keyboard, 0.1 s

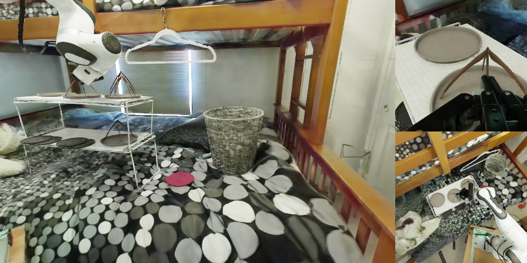R -503 57 928, -69 37 63, 71 14 70, 4. Camera 587, -1 31 95, 100 2 0

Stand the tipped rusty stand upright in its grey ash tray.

> x4
